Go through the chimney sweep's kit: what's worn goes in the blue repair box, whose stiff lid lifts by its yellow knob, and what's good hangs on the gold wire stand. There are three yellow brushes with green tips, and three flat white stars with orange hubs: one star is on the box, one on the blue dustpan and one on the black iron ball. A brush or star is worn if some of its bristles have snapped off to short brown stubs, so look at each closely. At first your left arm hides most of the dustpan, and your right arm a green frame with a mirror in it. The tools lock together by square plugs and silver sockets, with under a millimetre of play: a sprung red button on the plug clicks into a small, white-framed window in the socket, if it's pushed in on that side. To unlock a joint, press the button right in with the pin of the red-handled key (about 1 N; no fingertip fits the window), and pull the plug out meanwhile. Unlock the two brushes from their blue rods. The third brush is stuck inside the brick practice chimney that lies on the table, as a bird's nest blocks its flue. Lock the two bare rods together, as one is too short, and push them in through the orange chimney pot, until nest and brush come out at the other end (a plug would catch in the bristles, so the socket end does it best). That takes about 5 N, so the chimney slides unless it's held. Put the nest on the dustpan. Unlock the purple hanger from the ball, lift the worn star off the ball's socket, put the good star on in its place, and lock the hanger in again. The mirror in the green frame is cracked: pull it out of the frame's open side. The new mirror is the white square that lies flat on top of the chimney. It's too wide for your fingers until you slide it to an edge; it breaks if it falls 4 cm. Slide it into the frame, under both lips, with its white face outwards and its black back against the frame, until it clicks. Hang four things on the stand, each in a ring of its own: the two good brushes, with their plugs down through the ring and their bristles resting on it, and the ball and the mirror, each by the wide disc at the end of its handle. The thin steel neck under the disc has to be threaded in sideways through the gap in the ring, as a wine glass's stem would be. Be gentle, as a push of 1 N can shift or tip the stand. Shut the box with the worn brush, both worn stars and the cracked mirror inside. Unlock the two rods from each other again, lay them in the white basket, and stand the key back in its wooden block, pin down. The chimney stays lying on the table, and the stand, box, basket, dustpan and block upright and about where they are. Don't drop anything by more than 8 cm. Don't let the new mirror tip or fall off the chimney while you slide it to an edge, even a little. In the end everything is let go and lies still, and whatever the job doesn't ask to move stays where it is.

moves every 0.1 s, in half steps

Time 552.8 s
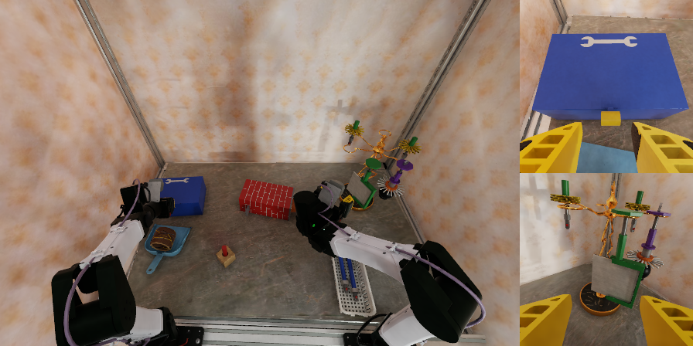C547 R560645366571505570570491430057 L404670376496563578600499506041

done
